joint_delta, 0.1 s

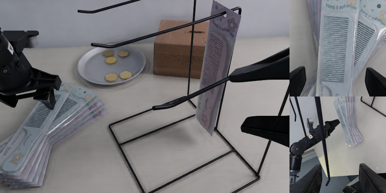R joints -3 43 -36 59 59 28, 171 -128 282, 44 76 -47, -43 -28 -86, 45. L joints -17 102 -67 2 47 -11, 362 210 99, 22 -2 -98, -10 -99 0, 75. Camera 5 -34 450, 72 3 -69, 0 -100 -4

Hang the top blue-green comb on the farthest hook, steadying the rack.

R491513491516515496499 L500500500500500500499
